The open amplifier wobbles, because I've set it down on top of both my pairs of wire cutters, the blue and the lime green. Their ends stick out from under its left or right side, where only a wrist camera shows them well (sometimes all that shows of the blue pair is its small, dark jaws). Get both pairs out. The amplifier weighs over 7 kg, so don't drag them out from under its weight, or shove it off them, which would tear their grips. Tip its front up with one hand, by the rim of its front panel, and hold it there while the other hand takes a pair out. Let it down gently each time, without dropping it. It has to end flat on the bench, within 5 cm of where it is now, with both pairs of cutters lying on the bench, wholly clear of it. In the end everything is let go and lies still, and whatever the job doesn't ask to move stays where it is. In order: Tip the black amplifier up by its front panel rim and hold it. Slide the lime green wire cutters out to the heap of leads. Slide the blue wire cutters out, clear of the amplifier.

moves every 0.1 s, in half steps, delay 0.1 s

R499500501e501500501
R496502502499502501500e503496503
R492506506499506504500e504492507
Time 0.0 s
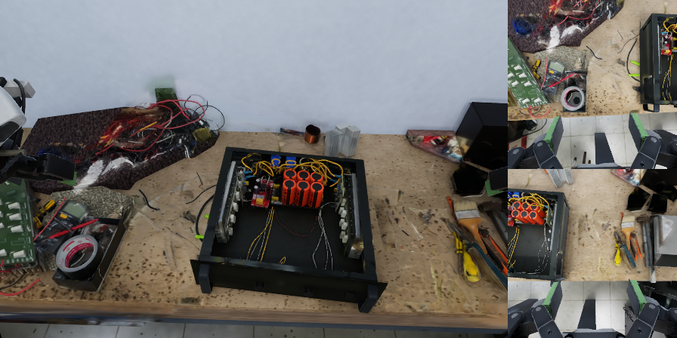C547 R596611341501586551600499499088e577572191 L406613350504587550600498496087e414571199

R485510510496510507500e509486514
R476514516495516511500e513478521
R468518522492520514500e516470526
R461520527492524517500e518464533
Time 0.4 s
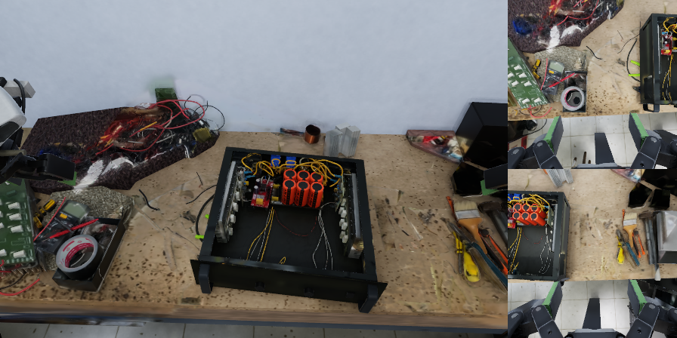C547 R594612342500587549600503494088e579571192 L406613350504587550600498496087e414571199

R456522533491528519500e517458540
R452522537491532519500e519454547
R446522540489534520500e517450555
R440524540488536522500e518448560
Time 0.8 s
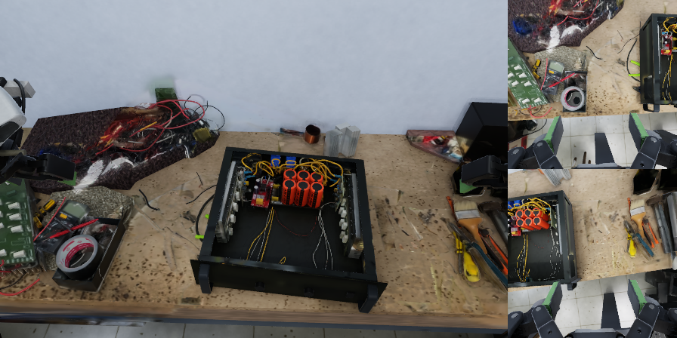C547 R588617344499589545598511481088e582567196 L406613350504587550600498496087e414571199

R435526540485538522500e516446567
R429530541485542522500e514444573
R424534541484544523500e512444577
R418538541484546523500e508446582
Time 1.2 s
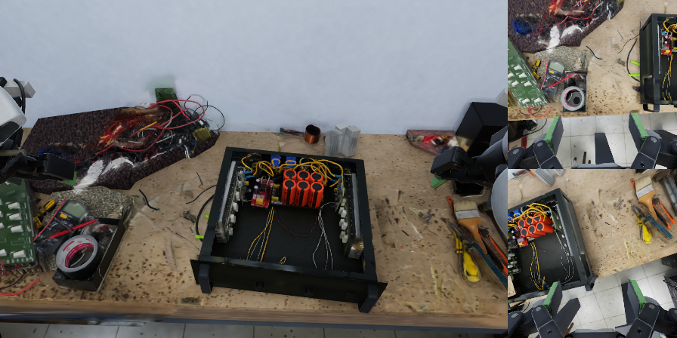C547 R579622348498592539590519461088e585560203 L406613350504587550600498496087e414571199

R413542537482548522500e506448585
R411546534482548522500e503450588
R406548530481550520500e500452591
R405552526481550518500e496456592
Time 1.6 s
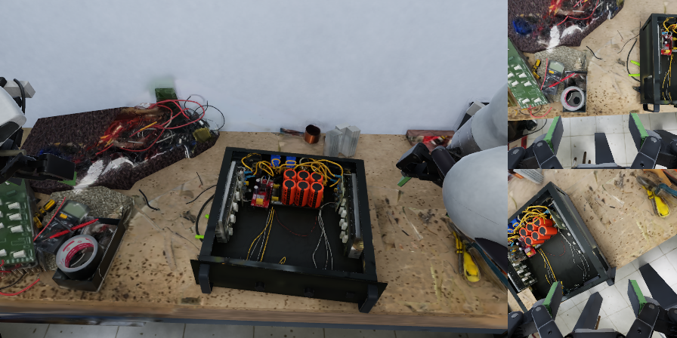C547 R567630351497595531576523440088e587554213 L406613350504587550600498496087e414571199

R402552520481550518500e493460592
R399554518481552515500e488464592
R400556513482552513500e483468591
R400558508481552512500e479472590
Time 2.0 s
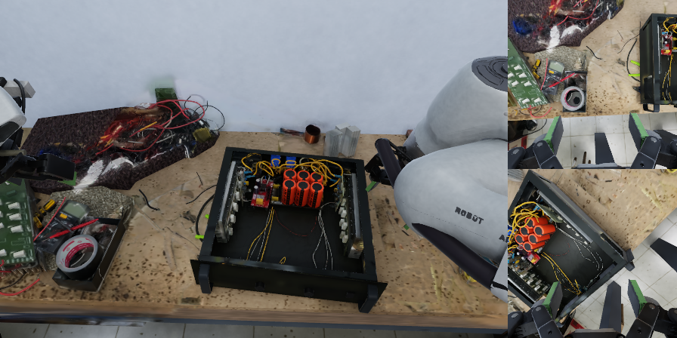C547 R554639352497597523557521420088e587549225 L406613350504587550600498496087e414571199

R401558503482550511500e476476587
R405558499483548509500e475480586
R406558495485548508500e473482582
R409556492485546508500e471486577
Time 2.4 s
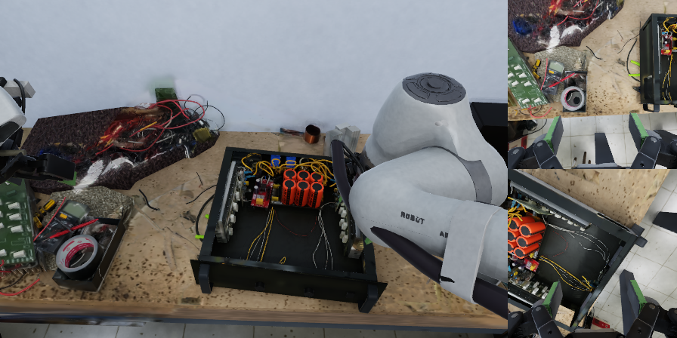C547 R541649350498599515534515407088e585545236 L406613350504587550600498496087e414571199

R413554487485544505500e468490572
R417552486486542503500e467492568
R422548484487540502500e468494563
R427546484489538503500e468496558
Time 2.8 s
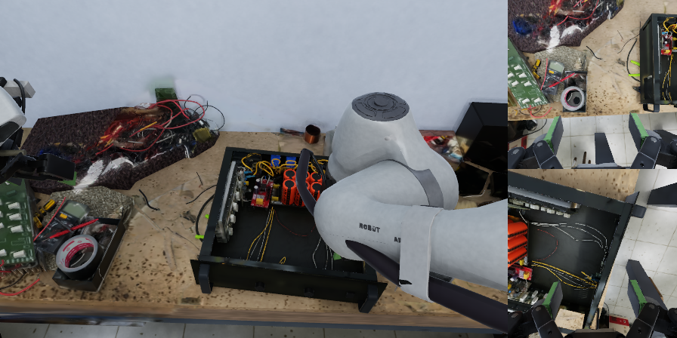C547 R530658347499600508514508401088e581544245 L406613350504587550600498496087e414571199

R433542484489534503500e471498552
R443536485490530502500e472500545
R449530488493528502500e474500539
R454524490493524502500e478502532
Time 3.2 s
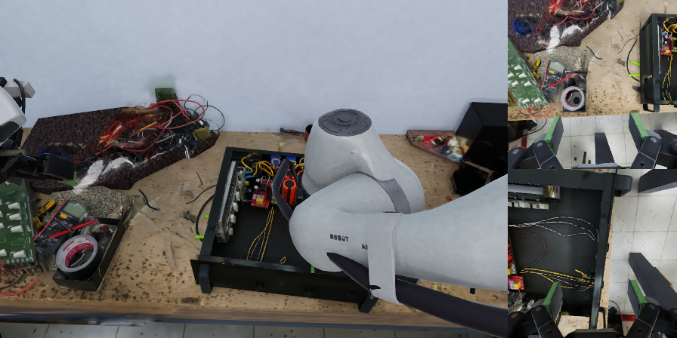C547 R522665343501600503498503400088e578544252 L406613350504587550600498496087e414571199

R462518491496518502500e482502525
R470510497497514503500e486502517
R477504501497510503500e492500512
R482500502499508504500
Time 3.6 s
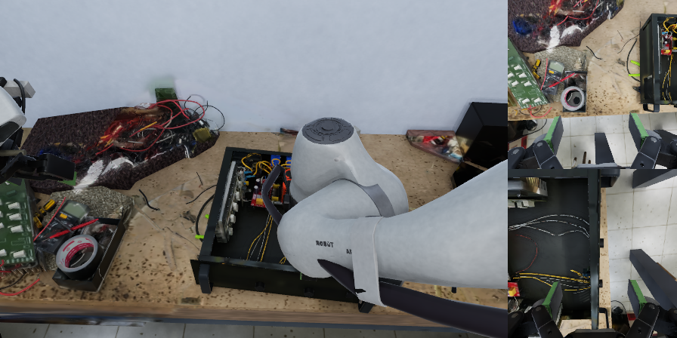C547 R518668341502600500491501400088e576544255 L406613350504587550600498496087e414571199

R483498503500506503500
R483498503
R486498503
R486498503
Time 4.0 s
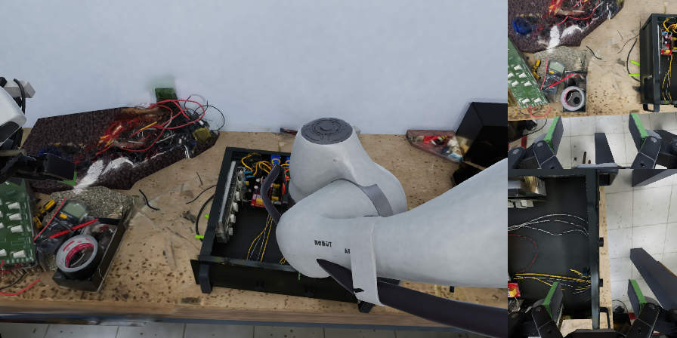C547 R517668341501600500489500401088e576544255 L406613350504587550600498496087e414571199

R490500502
R494500500
hold
hold
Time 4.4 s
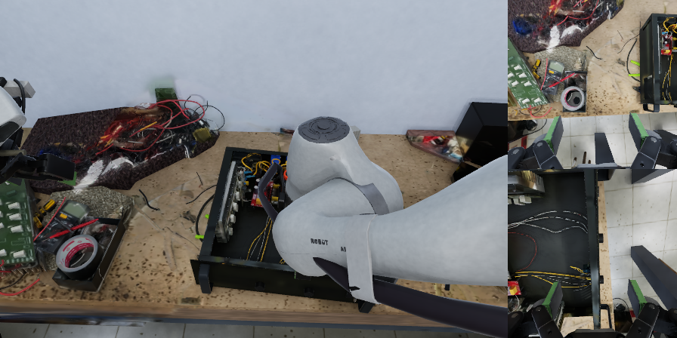C547 R516668342500600500488500401088e575544256 L406613350504587550600498496087e414571199

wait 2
R501506501 L504508504499496499500
R501512501 L509516508496490496500
R503528500500500500484 L520538516490476490495
R501544499500500500484 L532556527484466488495
R503558497500500500473 L541572538481458485490
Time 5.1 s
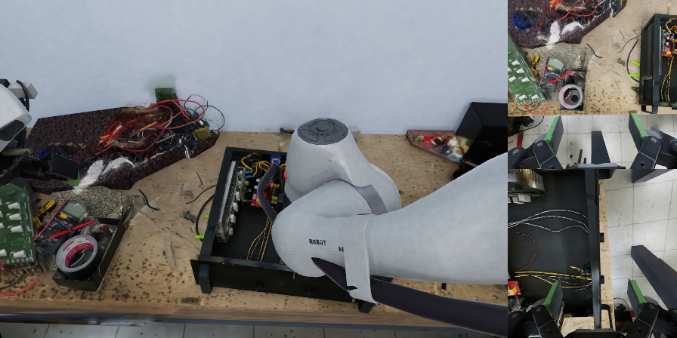C547 R515669342500600500488500401080e574544257 L407615350503588548600496502085e415569200

R505566494499500499488 L543582545480452484495
R507570493499500499476 L538586547478450482491
R507568493499500499487 L536586547477448481500
R507562493500500500478 L536580547477448481492
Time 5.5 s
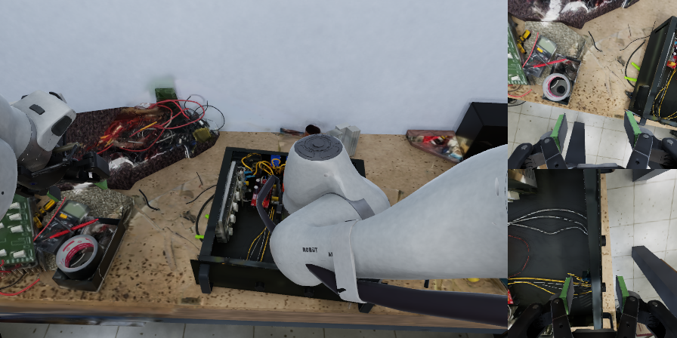C547 R515678342500600500487500401054e571545263 L415627355500592539596489525075e419561210

R507558493501500499490 L536572550477448481495
R510546493501500499487 L539568552478450482491
R510538493501498499495 L540568554480450481495
R511526494501498499495 L543572554478448480491
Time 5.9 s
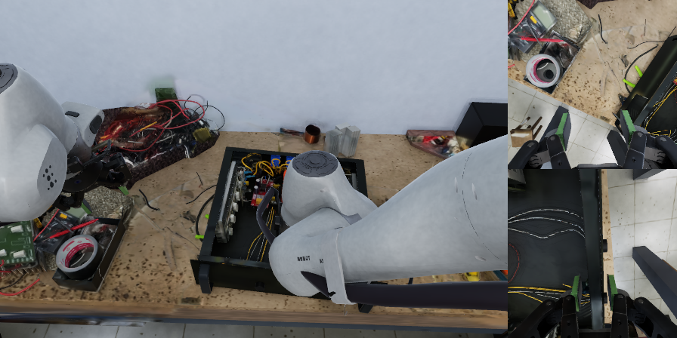C547 R514686342499600499487499401036e568546269 L420639359499596528585486550066e422552225

R511518494 L544574555477448478495
R511508494 L544574555477448478491
R511504494 L546574556478448480500
R511500494 L546574556478448480492
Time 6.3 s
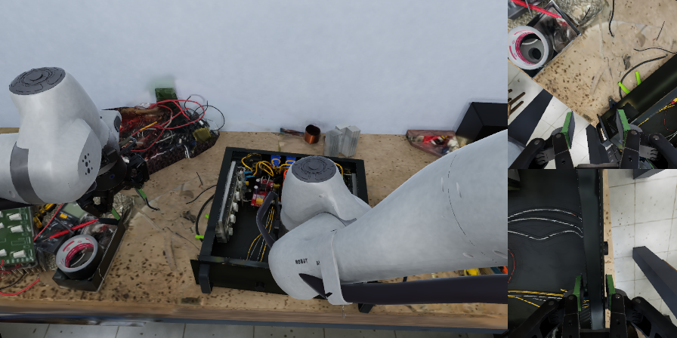C547 R514689342499600499487499401033e567547271 L427651365502599517568486572057e423546241

R511498494 L547576555478450480500
R511498494501498499495 L547574555479450478492
R511498494501498499495 L547574555479450478495
R511496494501498499491 L547574555479448478491
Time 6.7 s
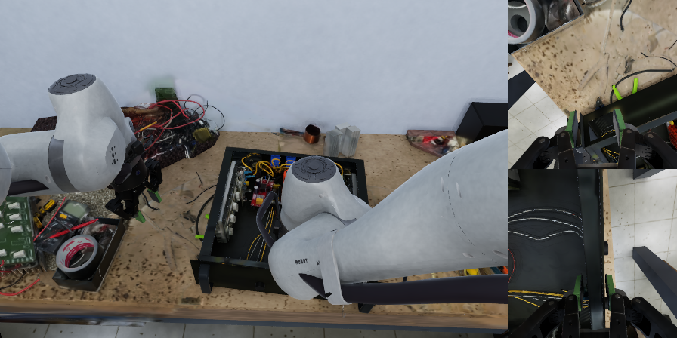C547 R514689342499600499487499401030e567547271 L433663370507599507546490588049e422544260

R511496494501498499495 L548576554478448477495
R511496494501498499489 L553580549481454479492
R511494494501498499493 L554586545482458481500
R511492497501498499485 L556590534488470486500
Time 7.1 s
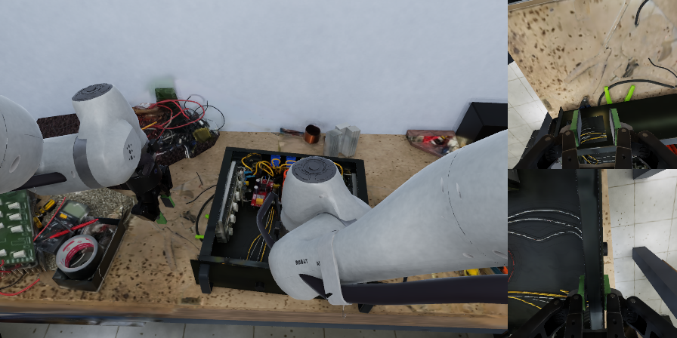C547 R514689342500600499487499401021e567547271 L439675376515599500523497597040e419546276

R511490500504498498490 L556592522493482490500
R511490500503498500482 L549572515496490493500
R511490500503498500482 L540552510498494496500
R511490500503498500482 L527526509
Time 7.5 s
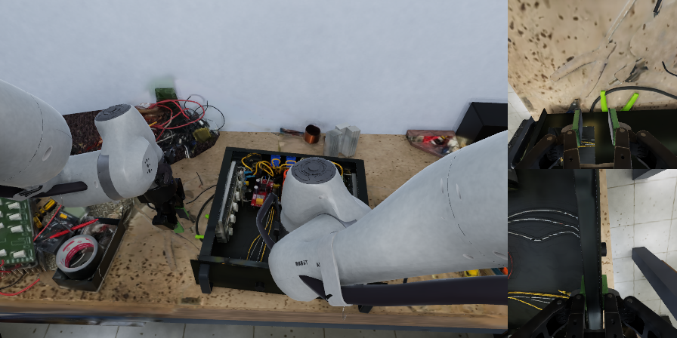C547 R514689342500600499487499401018e567547271 L446688378519598497514500599038e417549290

R511490500 L516506509
R511490500 L509496508
R511490500 L506492508
R511490500 L507492507
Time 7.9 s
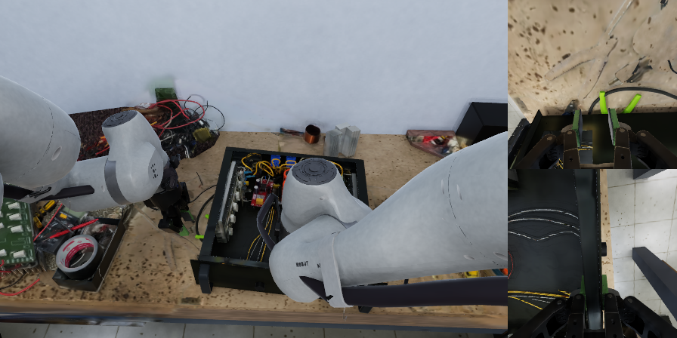C547 R514689342499600499487499401018e567547271 L448691378520598497514501599038e416551293

R511490500 L506494505
R511490500 L507494504
R511490500 L504496501
R511490500 L503498500
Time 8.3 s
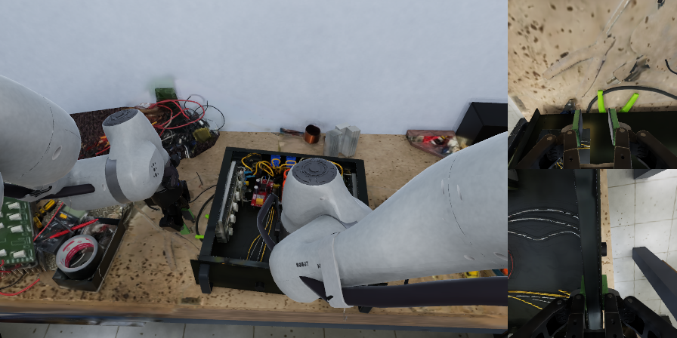C547 R514689342499600499487499401018e567547271 L448691379520598497513500599038e417551293

R511490500
R511490500
R511490500
R511486500 L501500501
R510482501 L503502506500504500500
R510472504 L508506515500508500500
R510462507499500499490 L512512525500514500500
R509452508 L512520534500520500500
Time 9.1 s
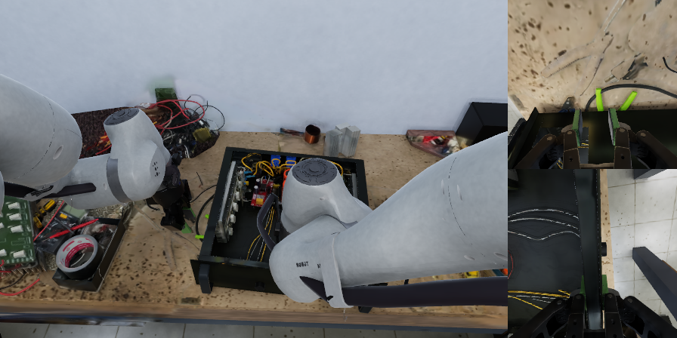C547 R514689342499600499487499401018e567547271 L449690380520598498513499599038e417551293

R507442512 L513528539497526500500
R509436514 L511532541496528502500
R508430515496500499490 L510534542496528502500
R508430515 L509534544496528502495
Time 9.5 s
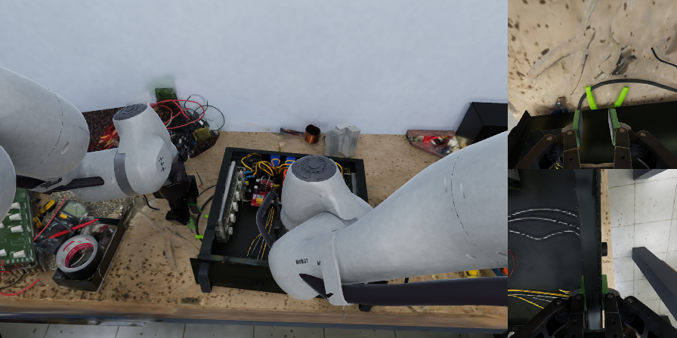C547 R514688342500600499488499401019e567547270 L452691384521598497522499598038e416553298

R507432512 L507534542497528503495
R507434512 L504532542497528503494
R507430512 L504532542497530503500
R506424514 L506532541497530503500
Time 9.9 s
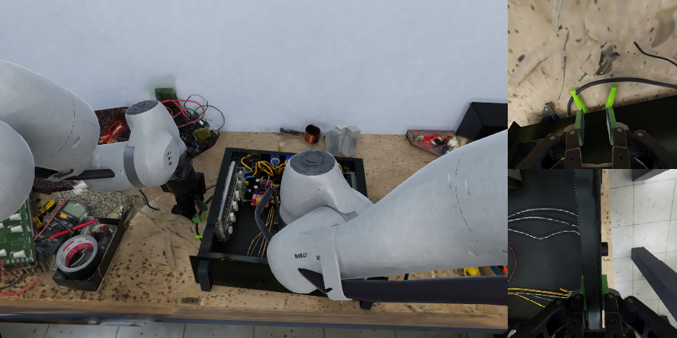C547 R514686343500600498488498401019e567546270 L455694390520598495532498595033e416557305

R506420517496500502490 L503532541496528504500
R506414517 L503532535496524504500
R503410520 L500534530496520504500
R499406521 L498534520497516503500
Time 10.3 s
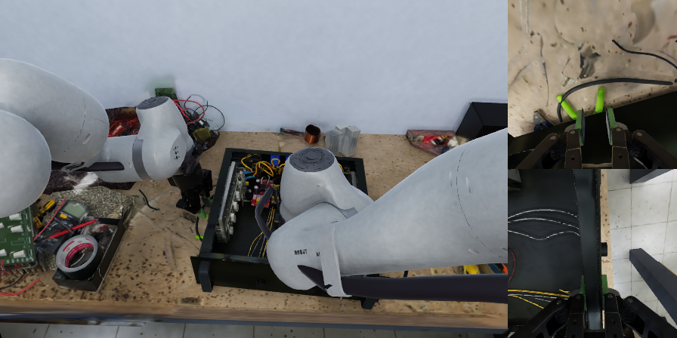C547 R515686342501600496488496401019e567546270 L458697395520598493541499591032e416561310

R500500500500500500490 L500500500500500500500
L500500500500500500500
R500510497 L497496500
R500506500 L497496497
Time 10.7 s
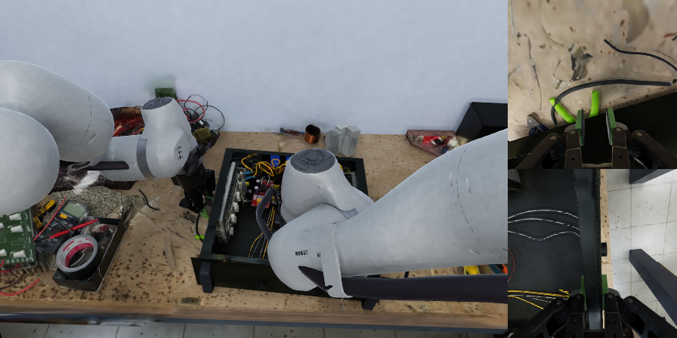C547 R515687342501600496488497401019e567546270 L459699396520598492543499590032e416563313

R499500501 L497498497
R499494504 L496502499
R499482507 L496508499499502501500
R498472511 L493514499499504501500
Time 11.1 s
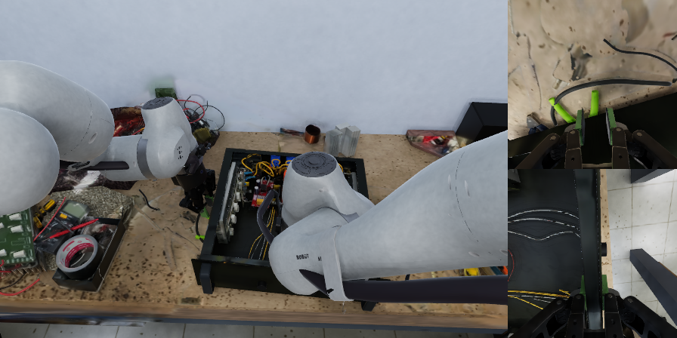C547 R515687342501600497488497401018e567546270 L459699396520598492543499590032e416563313

R496464513 L493522499500506503500
R496454516496502499490 L492530500499508504500
R495450517 L489536500499508504500
R495444520 L486538503499510504500
R495442520 L486534506499510504500
R495440520497500503490 L486530509502510504500
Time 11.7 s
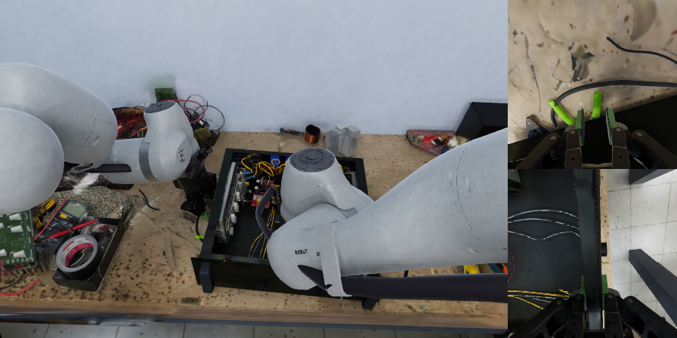C547 R515686342501600496488496401019e567546270 L460701395520598491544500590032e417564314

R495436523 L486524509502508504500
R494430524 L486518509502508504500
R492426526 L486516509502508504500
R494420527 L486514509502508504500
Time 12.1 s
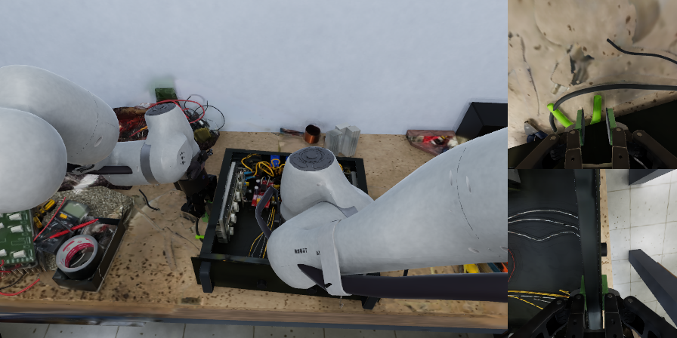C547 R515686342502600495488496401019e567546270 L460703396520598491544500590032e417565315

R492416529 L485514508502508504500
R490412531499502504490 L489512506500506503500
R488408533 L493510504
R487404534 L497506503
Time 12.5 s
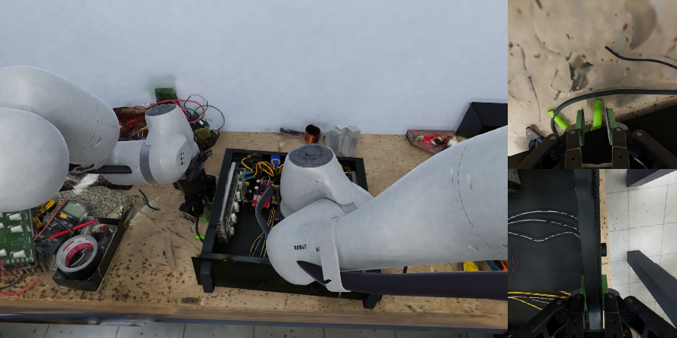C547 R516685342502600494488495401018e568546270 L458704396518598491546500589032e417566315

R486402536500502506490
R486398536500502506490
R486400536502502507490 L500496497
R486402536502502507490 L500496497
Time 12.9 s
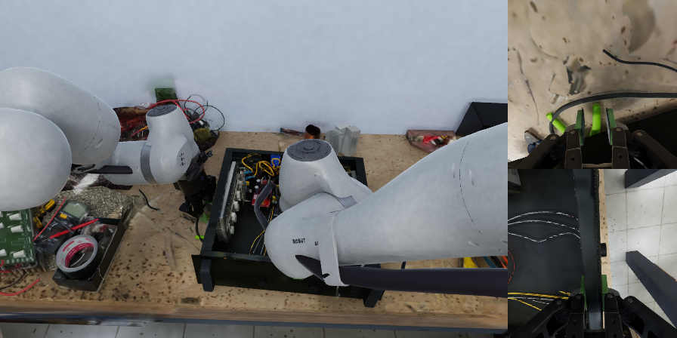C547 R516684343503600492488493401018e568546270 L458705397518598491547500588032e416567316

R484404534503502508490 L500496497
R484406534503500508490 L500496497
R484408534503500508490 L498496496
R484408534503500508490 L498496496
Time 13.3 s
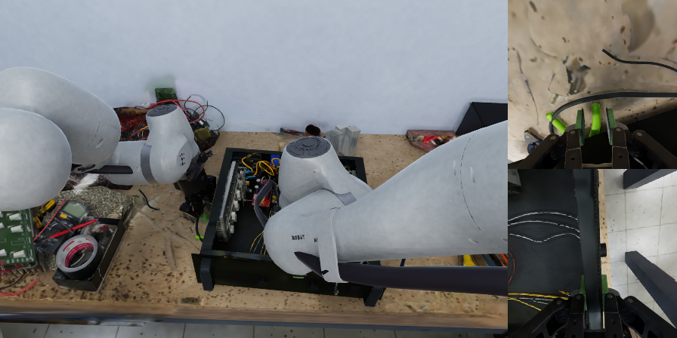C547 R516683343504600492488492401018e568546270 L458705397518598490547500588032e417567316

R484408534505500510490 L498496496
R484408534505500510490 L498496496
R484408534505500510490 L498496496
R484408534505500510490 L498496496
R484408534505500510490 L500496497
R484408534505500510490 L499496499
R484408534505500510490 L499496499
R484408534505500510490 L499496499
R484408534505500510490
R484408534505500510490
R484408534505500510490
R484408534505500510490
R484408534505500510490
R484408534505500510490 L500502497
R484408534505500510490 L500504497
R484408534505500510490 L501508499
R484408534505500510490 L503512497
R484408534505500510490 L503514497
R484408534505500510490 L504518498
R484408534505500510490 L506518500
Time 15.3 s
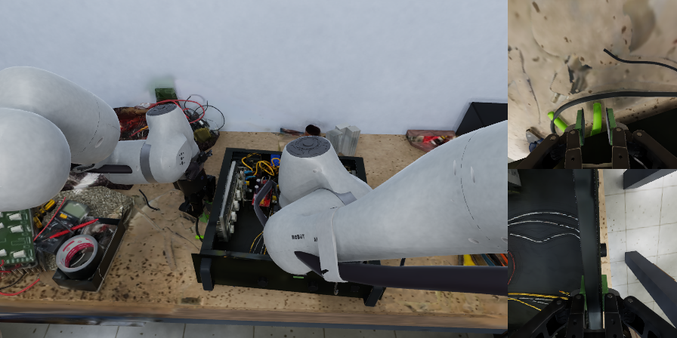C547 R516683343504600492488492401018e568546270 L458705397518598490547500588032e417566316

R484408534505500510490 L504518501
R484408534505500510490 L506518503500500500488
R484408534505500510490 L506518503500500500488
R484408534505500510490 L506518503500500500489
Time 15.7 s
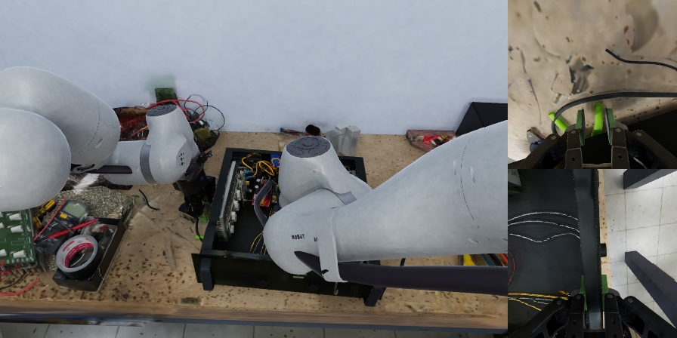C547 R516683343504600492488492401018e568546270 L458705396517598490547501588026e417567316

R484408534505500510490 L506516503
R484408534505500510490 L506516505
R484408534505500510490 L504512507
R484408534505500510490 L504508507
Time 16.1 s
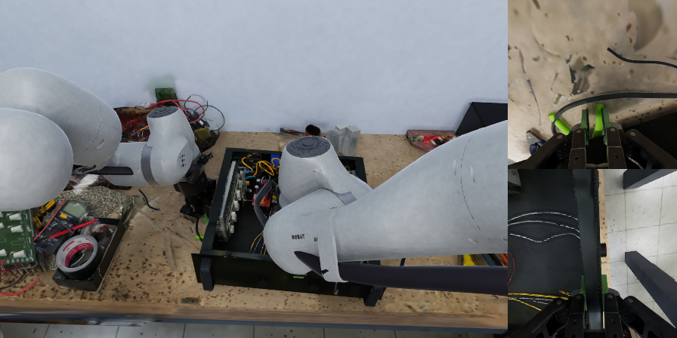C547 R516683343504600492488492401018e568546270 L458706396517598489548501588020e417567317

R484408534505500510490 L504508507
R484408534505500510490 L503506506
R484408534505500510490 L500502506
R484408534505500510490 L499496507503500500480
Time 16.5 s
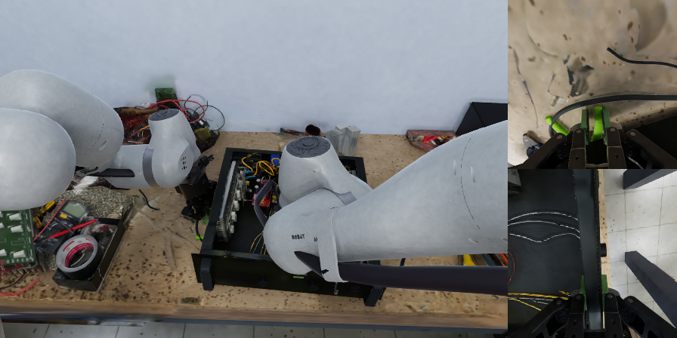C547 R516683343504600492488492401018e568546270 L459708396518598490547501588020e417568317

R484408534505500510490 L499496507501500501480
R484408534505500510490 L499496504501500501482
R484408534505500510490 L499496501500500500489
R484408534505500510490 L500496500500500500489
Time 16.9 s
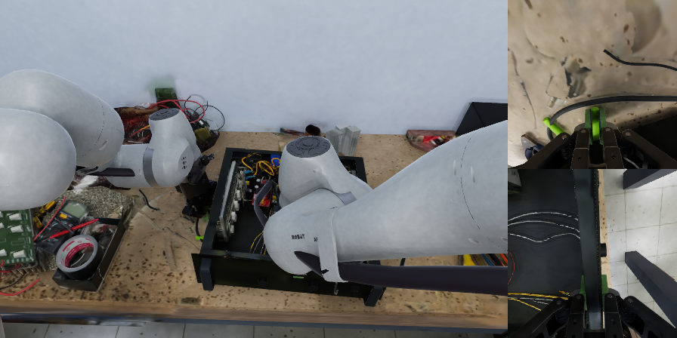C547 R516683343504600492488492401018e568546270 L458708397517598490547500588011e417568317

R484408534505502510490 L500498500500500500489
R484408534505502510490
R484408534505500510490
R484408534505502510490
R484408534505502510490
R484408534505502510490 L500494497
R484408534505502510490 L500492497
R484408534505502510490 L500486497
R484408534505502510490 L500480497
R484408534505502510490 L500480497
R484408534505502510490 L500482494
R484408534505502510490 L494484492
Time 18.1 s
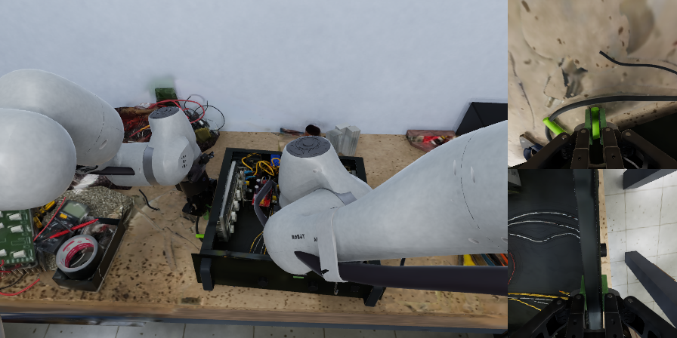C547 R516683343504600492488492401018e568546270 L458707398517598491547500588011e417568317

R484408534505502510490 L490486490
R484408534505502510490 L476486494
R484408534505502510490 L463486496
R484408534505502510490 L442488503
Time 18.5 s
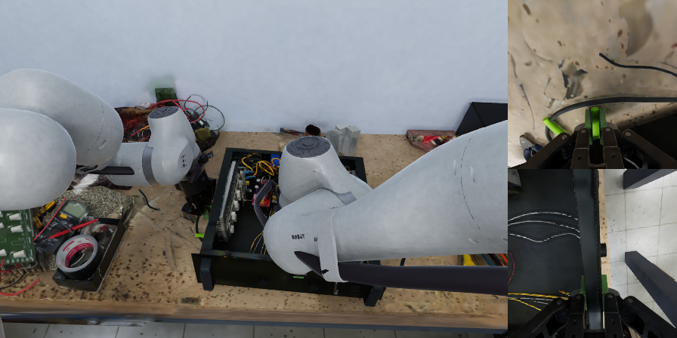C547 R516683343504600492488492401018e568546270 L457707398517598491547500588011e417568318

R484408534505502510490 L427486508
R484408534505502510490 L414486516
R484408534505502510490 L409486521
R484408534505502510490 L413488528
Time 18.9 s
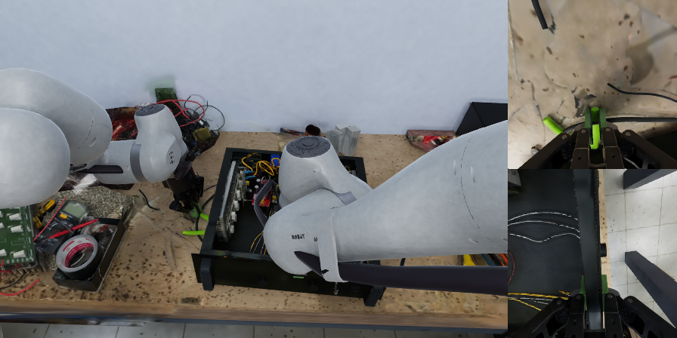C547 R516683343504600492488492401018e568546270 L447707401516598492546500589011e414568318

R484408534505502510490 L420490532
R484408534505502510490 L432492538498504496490
R484408534505502510490 L443496540498504496490
R484408534505502510490 L455500537497504494490
